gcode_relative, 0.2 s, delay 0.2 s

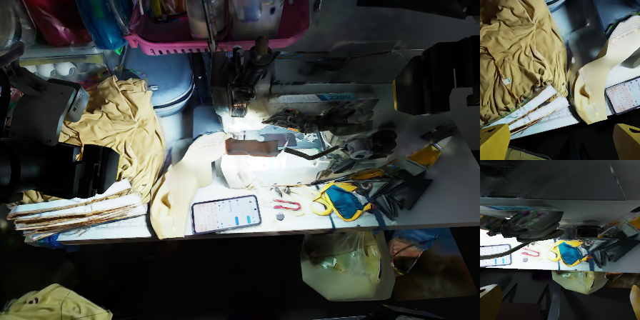R 272 -269 400, 48 1 -88, 3 -100 0, 94. L 267 207 297, 56 -11 -82, -25 -97 -3, 73. Camera 57 2 639, 49 -6 -87, -7 -100 3

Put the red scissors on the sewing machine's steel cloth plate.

T2 G91 G1 X-1.5 Y-18.0 Z-20.7 A-0.2 B-1.4 C-3.8 S57.0
